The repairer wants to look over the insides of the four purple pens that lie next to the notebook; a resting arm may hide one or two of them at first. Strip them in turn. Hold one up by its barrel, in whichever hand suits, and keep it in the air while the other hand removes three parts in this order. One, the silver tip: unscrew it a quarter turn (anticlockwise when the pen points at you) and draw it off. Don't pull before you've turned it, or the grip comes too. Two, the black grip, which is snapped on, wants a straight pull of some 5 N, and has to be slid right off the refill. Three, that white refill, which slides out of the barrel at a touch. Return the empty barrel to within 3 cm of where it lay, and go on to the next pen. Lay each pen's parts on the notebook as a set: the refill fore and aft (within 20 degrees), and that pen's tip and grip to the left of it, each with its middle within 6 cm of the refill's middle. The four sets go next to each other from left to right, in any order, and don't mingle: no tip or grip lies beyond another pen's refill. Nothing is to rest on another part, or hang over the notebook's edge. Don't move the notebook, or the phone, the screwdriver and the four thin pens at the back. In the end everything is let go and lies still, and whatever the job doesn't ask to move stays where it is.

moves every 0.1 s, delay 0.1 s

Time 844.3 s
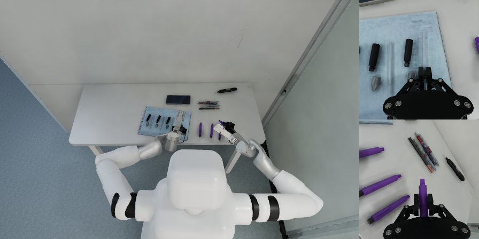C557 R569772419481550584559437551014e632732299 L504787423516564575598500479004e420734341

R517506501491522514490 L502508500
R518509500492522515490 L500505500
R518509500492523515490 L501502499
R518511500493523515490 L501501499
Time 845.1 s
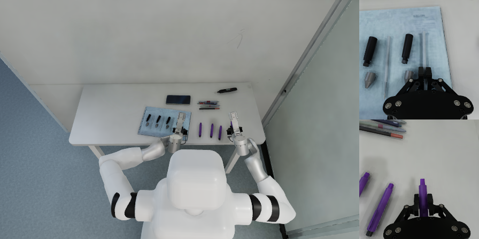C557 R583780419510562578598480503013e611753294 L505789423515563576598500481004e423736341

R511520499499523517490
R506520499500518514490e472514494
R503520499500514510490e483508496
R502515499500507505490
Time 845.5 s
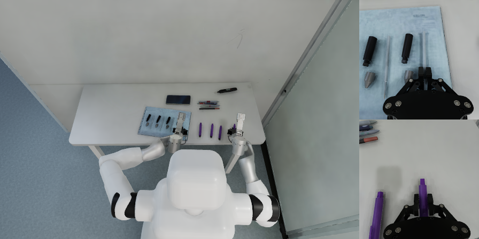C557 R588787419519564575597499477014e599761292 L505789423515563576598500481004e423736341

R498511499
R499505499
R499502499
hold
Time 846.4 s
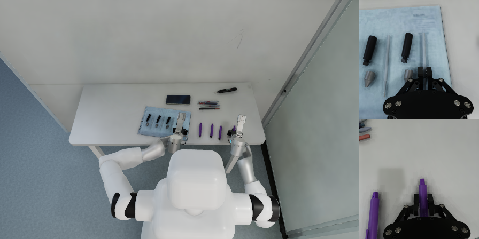C557 R587789419518565574597501475018e597761292 L505789422515564576598500481009e422735341

R502467498 L490463496
R506456494501501500521 L481452489
R509454488501501500521e509496502 L473450482
R508464488502500501515e516494499 L466455477501499500531
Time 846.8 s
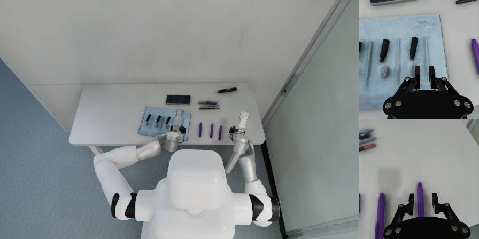C557 R588775415518566573597501475041e596762293 L499773417515565575598499481014e415730339

R510475490 L464460475501500500531
R505491493 L470472480501500501522
R502497498e512494501 L477480487501499501506
Re512494502 L489490494
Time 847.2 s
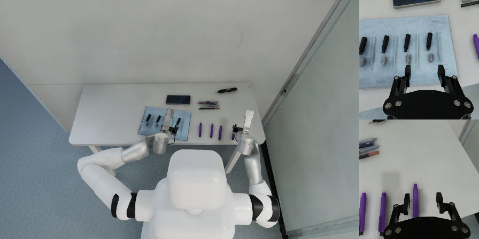C557 R590768412518564574597502475044e600760292 L488762409515564575598500481044e405724334

L495495500e495492498
L498498501e497494500
L498498501
hold
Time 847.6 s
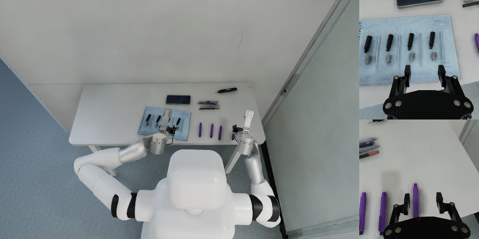C557 R590768412518564574597501475044e602759292 L487761409514564575598500481045e403722333

hold
hold
hold
hold
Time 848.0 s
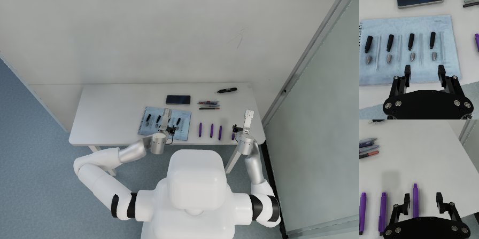C557 R590768412518564574597501475044e602759292 L486760409514564575598500481045e403722333

hold
hold
hold
hold
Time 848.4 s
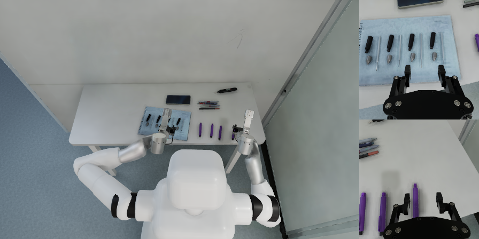C557 R590768412518564574597501475044e603759292 L486760409514564575598500481045e403722333

hold
hold
hold
hold
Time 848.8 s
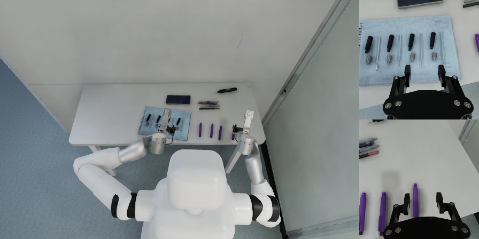C557 R590768412518564574597501475044e603759292 L486760409514564575598500481045e403722333

done
